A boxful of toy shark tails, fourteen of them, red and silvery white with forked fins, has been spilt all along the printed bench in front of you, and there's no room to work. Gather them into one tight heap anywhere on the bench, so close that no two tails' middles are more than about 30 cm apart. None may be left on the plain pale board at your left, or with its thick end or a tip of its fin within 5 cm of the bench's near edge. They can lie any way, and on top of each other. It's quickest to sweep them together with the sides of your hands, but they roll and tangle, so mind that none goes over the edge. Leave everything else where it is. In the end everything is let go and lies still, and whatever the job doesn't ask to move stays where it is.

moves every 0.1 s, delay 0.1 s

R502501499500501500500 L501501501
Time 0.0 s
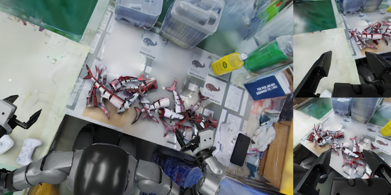C576 R570665246480559578598506521080e569655179 L432668269544559568585499447080e416662206

R504502499500502500500 L501501502
R517507495499509499500 L506506506502498498493
R528512492499515498500e490499486 L510509509504497498493
R537516489498520498500e487499483 L514514510504496497489e503516503
R538516490499520498495 L515518510502496498492e504512497
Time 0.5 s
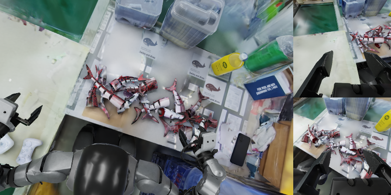C576 R577668243490560579600506508080e567656177 L433669272542554573587500451072e416666208

R526510494500514499500 L514512507502498498495
R528512492499515499495 L515509509504499498492
R532513490498517499500 L515510510505498498493
R527512491498514499500e496499496 L513510508504499498500e504503490
R528513491497515499500e497498496 L514510508504499498492e504501488
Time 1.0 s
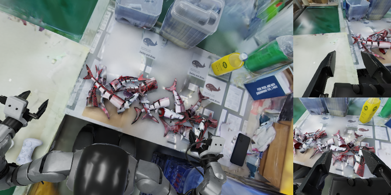C576 R590674240511561578598505483075e565658174 L437675276538548579590499457060e418671207

R531513490498517499500 L514509511505498498492
R525510493499514499500 L514505510506499498495
R527512491499514499495 L515508509505498498492
R531514490498516499495 L515510510505497498493
R527511491498514499500 L513508509504498499500
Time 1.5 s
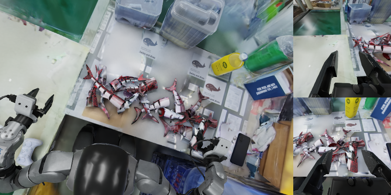C576 R602680236528563572592504461072e564659174 L441679280535542583592499462048e420675205

R528511490498515499500 L513509509504498499492
R531513489497517499500 L513510510505497499492
R526511491497514499500e504499504 L512508508505498499495
R528512490496515500494e505498505 L513509509505498500492
R530511491498516499494 L514509511506497500492
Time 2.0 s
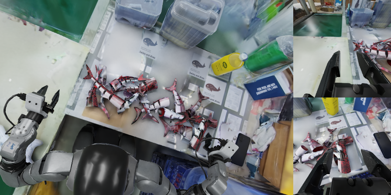C576 R616687230546566559578502438068e566662177 L446684285531536588595498467036e424683207

R525508495499513499500 L513507509505498500500
R527510492498514499500 L514508508505498501492e508509500
R532511490497516499500 L515509510506498500493e509509499
R527508492498513499500 L514506508506498500500
R528509491498514499495 L514506509506498500492
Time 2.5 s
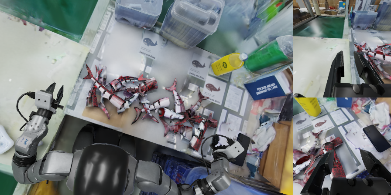C576 R628693226557568546561502421065e569664182 L450689289526530592596498474025e429688208

R532509490498516499495 L516505510508498500492
R527506493498513498500 L515504508507499500500
R525513491497512498500 L513511507506499500494e507504496
R524520493497512499500 L514516508506499500495e507503494
R519514496498509498500 L512512506505499499500
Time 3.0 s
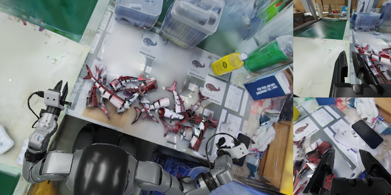C576 R637700222563570533545502411061e572665187 L453694293521524595598500478014e433692207

R512518497498504498500 L510518502504501499500
R506525501499500497500 L507525500503502500500
R503532502 L507529500503502500500
R502529504499499497500 L508526500504502500500
R503524504499498497500 L508524499503503500500
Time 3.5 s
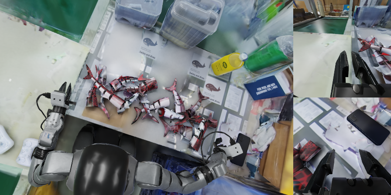C576 R641713220565571526537500407061e572670191 L454707294519523595598500481013e437693204

R502518507500497496500 L510519500503503500500
R502513508500497496500 L513513502503504499500
R497504520502494492500 L526503507503506499500
R494499530504492489500 L537497511503508499500
R488498537505490488500 L545496512502509499500
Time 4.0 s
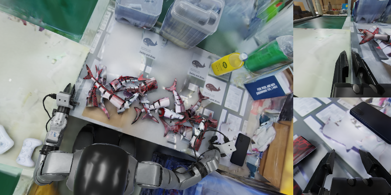C576 R641721223569566529539499408061e570675193 L458716295522522595597501477013e440696205

R487498538505490489500 L547496512501509499500
R489498529503492493500 L535496507501507499500
R489498529503493492500 L535498507501507499500
R488498532504492491500 L538500509502508499500
R488499528504492493500 L534498508502507499500
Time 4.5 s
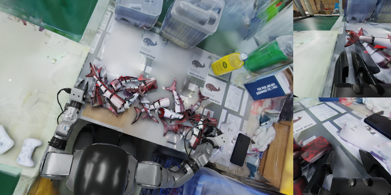C576 R638721234575554539547499412061e566681194 L472717300530522593595501469013e444699212

R487498529503492494500 L536497506502508499500
R484498533503491495500 L541495505502510499500
R486499528502492496500 L535495504501509499500
R484499528501491498500 L537496500501510499500
R482499531500491499500 L543496499501511499500
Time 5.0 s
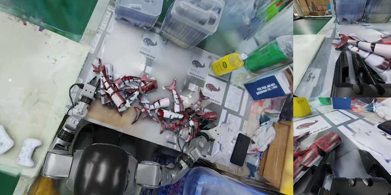C576 R634720245575545547554499416060e563685196 L485718304538521590592502460013e449701219

R483499527500492500500 L538496499501510499500
R482499528500492500500 L539496498500511499500
R480499531500490500500 L543496498500513499500
R483499527500492501500 L538496497500511499500
R482499526500491500500 L539496496500512499500
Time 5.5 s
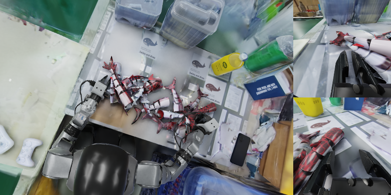C576 R629720255571545554561499421060e563686199 L498718306549521585586501450013e453702225

R481499529500490500500 L543496496500513499500
R483499525500491500500 L538497496500512499500
R483499525500490500500 L539497495499513501500
R482499525500489500500 L543498494498515502500
R484499523500490500500 L537499494498513501500
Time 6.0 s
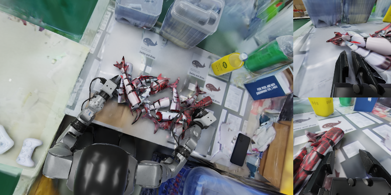C576 R624720263566544561569499427060e563686202 L511718307560522577579501438013e458701231

R485499522500489500500 L539498493498513501500
R483499524500488500500 L543498494497515502500
R485499520500490500500 L537499493497513502500
R485498519500490500500 L536498493498514501500
R485498521500488500500 L539497493498515501500
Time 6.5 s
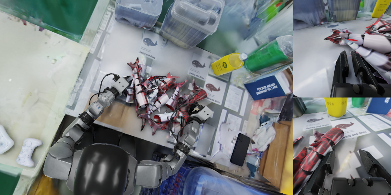C576 R620720271558544569577499436060e564686204 L525719307570528566568501427013e464699239

R490492512500489500500 L528491493498514501500
R497486501500492499500 L511485492499510501500
R504472493501495499500 L496467493500507500500
R509459492502497499500 L490451496501504498500
R510444496504497499500 L488435496502504496500e491496508
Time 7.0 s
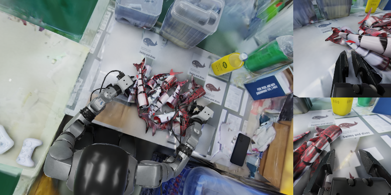C576 R620717269551547572582498443060e566683202 L527715306576535556559501419013e463696244

R509439498504497499500 L486431495502504496500
R508446495504495499500 L480441492503504496500
R507455491505494498500 L475453487503505497500
R507461489505493498500 L475462483503506496500
R508463487506491497500 L473466481503507497500
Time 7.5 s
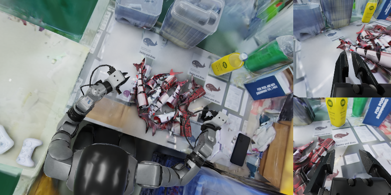C576 R624702263549546574584499445060e571675196 L517699305577534554557500418013e457695246

R510465484506490497500 L472469480503507497500
R511469482506490497500 L473471480503507497500
R509472488505492496500 L482476484503506497500
R507475491505493496500 L485478486503505497500
R506478492504493496500 L487481487503505498500
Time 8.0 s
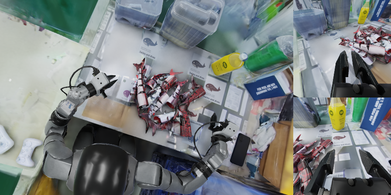C576 R629693254540542581590501455060e572669191 L504691299581533549552498415013e447694245

R506479492504494496500 L487482488503504498500
R505480494503494497500 L490484489503504498500
R503482496503495497500 L493485490503504498500
R503483498503496497500 L495487492503504499500
R501486499502496497500 L497488493503503499500
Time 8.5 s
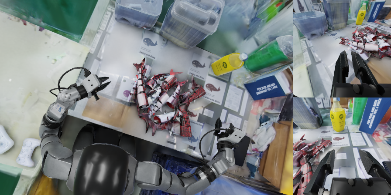C576 R631689250536540584592502460060e573666191 L498687296582532547551498414013e443693243

R501486500502496497500 L498490493503503499500
R500487502502497497500 L500491494503503499500e492496499
R501487502502497497500 L499491494503503499500e491495500
R500487502502497497500 L499490494503503499500
R501487500501497497500 L499490495503503499500
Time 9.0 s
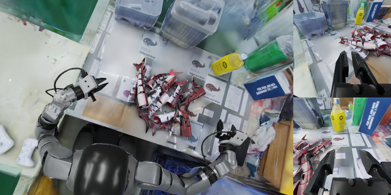C576 R632688248535539585592502462060e573665191 L496686295583532546549498413013e440692243

R500488503501497497500 L500491496503502499500
R500489504501497497500 L502492496503503499500
R499490505501497498500 L504492496503502499500
R498490506502497498500 L504493496503503499500
R498491506501498498500 L504493496503502499500
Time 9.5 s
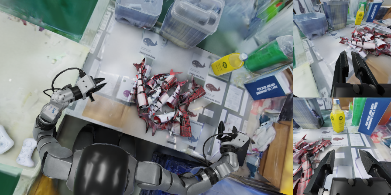C576 R633687247534539586593502463060e573664191 L494686295583532546549498413013e439691242

R497491506501498497500 L504493497503502499500
R497492505501498498500 L503494497502502499500
R498494503 L502496499
R500498501 L502497499
L501498500
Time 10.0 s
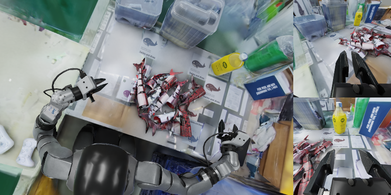C576 R632685249532537587594500465060e573664191 L495684294584530545548499412013e439691242

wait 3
R497500499500499500500 L501500501
R494501499500498500500
R479502497500492500494 L504503503500499500500
R466505495500487501494 L507505506500498500500
R466503496500487501500 L507505507
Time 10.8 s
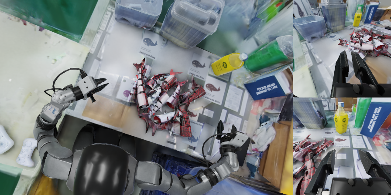C576 R628686247529538588595500469057e572664189 L496684294584529545547499412013e439691243

R464499498501485500495 L506505508501497500500
R461500497501484500495 L506505508501497499500
R460503495501484500500 L507505508501497499500
R458502495501484500494 L507506508501497500500
R458501494501484500495 L508506508501497500500
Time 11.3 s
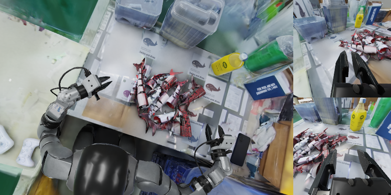C576 R612687246508539592600501491050e568665181 L500686297584527548550499413013e442693243

R459501494501484500500 L508505508501497500500
R459501494501484499495 L508505509501497500500
R457503493500483499495 L508505509501497500500
R459503492500484500500 L508505508501497500500
R459504492500484500494 L508504508501497500500
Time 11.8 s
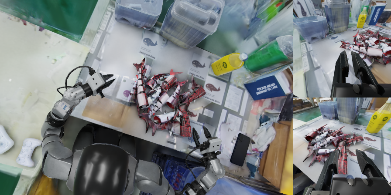C576 R594688244486539591599501515043e563666175 L503688300582526551553499415013e445694244

R458506491499484500495 L508504508501497499500
R458506491499484500500 L508504508
R458506491499484500495 L509504508501497500500
R457506490499484500495 L509504508502497500500
R458506490499485500500 L509504507502498500500
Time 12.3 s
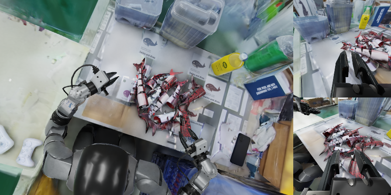C576 R575689241462539584591501541035e558666170 L507690303580525554556499417013e449695244

R458506491499484500494 L508504508502498500500
R457507491499484500494 L509504508501498500500
R458507490499485500500 L509503507501497499500
R458506490499485500495 L509503507502497499500
R457506490498484500495 L509503507502498500500
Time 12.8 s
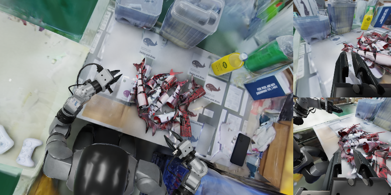C576 R559691238446540574581500559028e554666168 L510691306579523557559499419013e452695245

R458506490498484500500 L509503507502498500500
R457506490499484501495 L510503507
R456506490499484501495e497493496 L510503507502498499500
R457506490499485501500e500491497 L509503507502498500500
R458510490499485501500 L509507506502498500500
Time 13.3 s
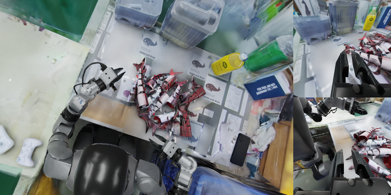C576 R539693234428543555561501579021e553665167 L514694309577522560561499421013e455696245

R458514491500485501500 L510511506502498500500
R466513492499488501500 L508510505
R478522494499493501500 L506521502
R488532496499497502500 L503532500
R492537497 L503535499
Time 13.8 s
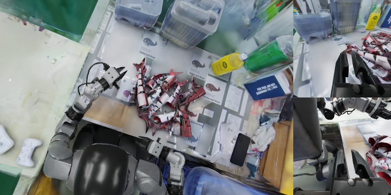C576 R528699232421543544549500587021e554667168 L515700311575521562564499423013e457697244

R493538496 L504532499
R494537496 L505532498
R496531498 L506527497
R497525499 L508521496
R504516509500499504500 L518512493502504500500
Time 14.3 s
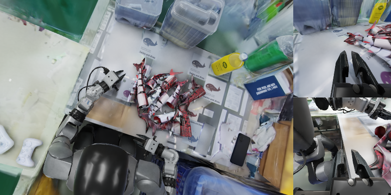C576 R529714233422543544549500587021e552676172 L516714312575521562564500423013e458698240

R511511518501499505500 L527507489501506500500
R517508525501500506500e519513528 L535501487501508500500
R520507526500500507500e520510530 L537498487502508500500
R512505517499501506500 L528498490502506500500
R512504520499502506500 L528499489501507501500
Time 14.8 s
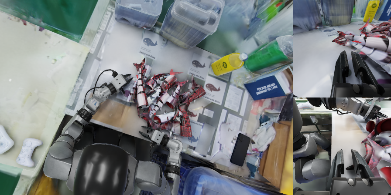C576 R536718243419539544548499588021e558681182 L526717308580521557558499419013e463698241

R513503524500502505500 L532499489501508501500
R511503521500502504500 L528498490501507501500
R511504521499503504500 L529499488501507501500
R513504525498503504500e511501526 L533498487501509501500
R510504521498503503500e511498522 L529498489501508500500
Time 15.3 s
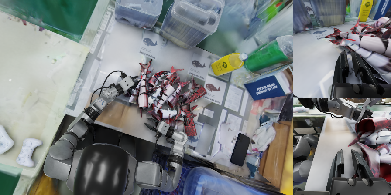C576 R544718255419534547550499587020e562684191 L538718305584522550551499414013e469696244

R504501508498503503500 L517495492501507501500
R497497501499502504500 L507491494501505501500
R494483493499501503500 L498478497501505501500
R491469486 L489464501502503499500
R493451485 L485451502
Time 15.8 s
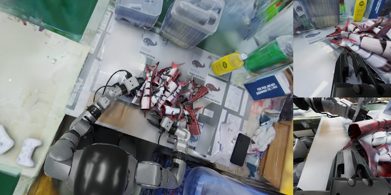C576 R545715254420535548553503585020e565679191 L538713305586523545546502411013e469694246

R495441489502500502500 L486445501
R508444484503505502500 L480447496
R519451477503509502500 L472451493
R528462476504512502500e492470471 L468462489500501499500
R529469478504511501500e491476477 L468473487
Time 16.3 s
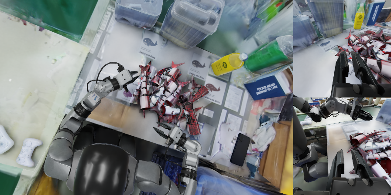C576 R550697245424535554559504580020e566666180 L528695306586523545546502411013e462694249

R527476480504510500500 L470480487499500499500
R522483485504509500500 L477484490
R519487486503508500500 L481486491
R517489487502507501500 L483489493500500499500
R517491486501507501500e496487493 L483490494
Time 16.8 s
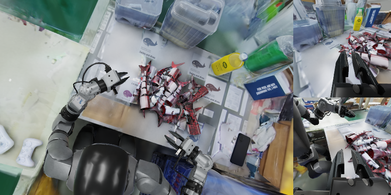C576 R559688238431533564568502573020e563659173 L517688302586523545547500412013e454694248

R515492488501506501500e497486495 L487491494
R512493490501505501500 L489493495
R510494492501505501500 L491495495500499499500
R508496493500504500500 L493496496
R508497493500504500500 L494497497
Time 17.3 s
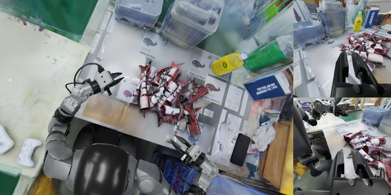C576 R564685234434533568572502569020e563655171 L511685301586522546547500412013e451694247

R506498494500504501500 L496498498
R506498494500504501500e499490498 L495498498
R506498493500504501500e499489499 L495498497
R507498494500504501500 L494498497
R506499496501504501500 L497499497
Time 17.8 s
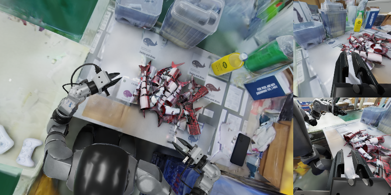C576 R566683232436533569574502568020e563652171 L509684300586521547548500412013e449694246

R504500497 L499499498
R503501497
R502501497
R502501497
R502501497
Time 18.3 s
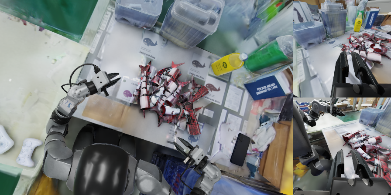C576 R566683232436532570574502567020e562652171 L508684300586522547548500412013e449694246

R502501498
R502501498
hold
hold
hold
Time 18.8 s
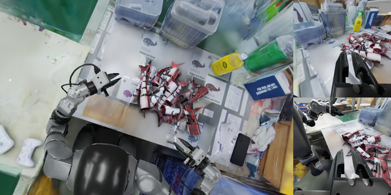C576 R567684231437532571575502566020e562652170 L508684300586522547548500412013e449694246

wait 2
R501500501500501500500
R503501501500502499500 L500501500
R512502505499509499500 L502502502
R520504507498515498500 L504503503501499500500
R528505510497520498500 L506504505
R531505511497522498500 L506505506501498500500
R533506512496522499500 L505506507500497501500
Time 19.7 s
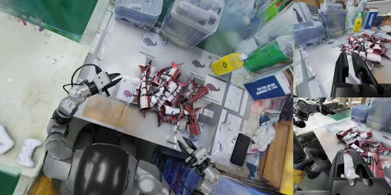C576 R575686234454536581587503549020e562651170 L510685300586521547548499412013e450694246

R533505512496522499500e502492502 L506505506501497500500
R533505512496522499500 L506506506
R532505512496523499500 L507505506501498500500
R532505512496523499500 L506506507501498501500
R531505512496522500500 L506505506501498501500
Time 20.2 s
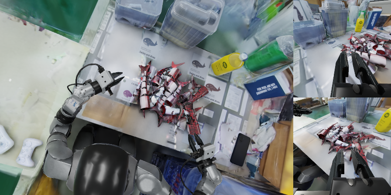C576 R588688237481541589598504519020e562649171 L512687302585520549550498414013e452695245

R531504513497522500500 L506504506501497501500
R531504512497522500500 L507503506
R531504512496522500505 L507503506502498500500
R531503512496522500505 L507504507
R531503513497522501505 L508504506502498500500
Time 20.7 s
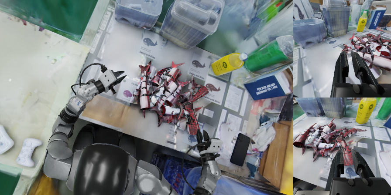C576 R602691241512548587599504485023e564647173 L515689304583520552553498415013e454695245

R531503512497522501500 L507505506
R531503512497522501500 L507503506502498500500
R532505509496523501500 L507503506
R533505509497523502500 L508503506502498501500
R533506508497523502500e512510519 L508503505502498501500
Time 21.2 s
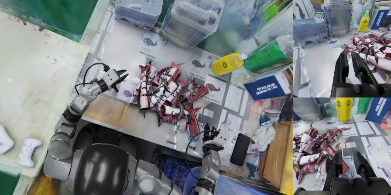C576 R615693246538552576588505453026e569647179 L517692306582520554555498417013e456696245

R533506508497523502500e512512521 L508503505
R532507506495523502500 L507502505502498500500
R532507506495523503506 L508502505
R532507505495523503506 L508502505502498500500
R530513503496521503500e508520528 L507509505
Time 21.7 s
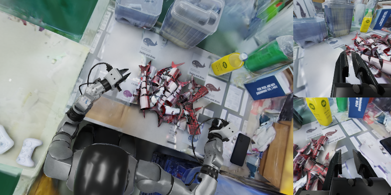C576 R628696250559557558567506426029e574652189 L519693308580519557558498419013e459696245

R527519501495519502500e506527527 L507514504
R517533496494512501500 L505526503
R510540493493505499500 L504536501
R505536494495501497500 L504535499
R505528500498500496500 L504531498
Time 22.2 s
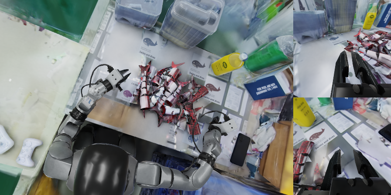C576 R636711250566562542549506413031e576663199 L520706310579520558560499420013e460698242

R504525503499499496500 L504530498
R503520505500498496500 L505526497
R502514506499497496500 L506521496
R496504518502494493500 L514512491502503501500
R490499529504492491500 L522507487502505501500
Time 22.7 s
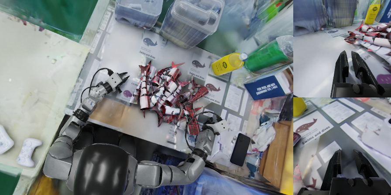C576 R636720251568560543550505414031e574671202 L521716309579519558560499420013e461699240

R482498539505489490500 L528503483501507501500
R478498544506487490500 L530502481501508501500
R483499532504490493500 L522499487502507501500
R483499532503489494500 L525500485501508503500
R481498537502487495500 L529502482499510506500
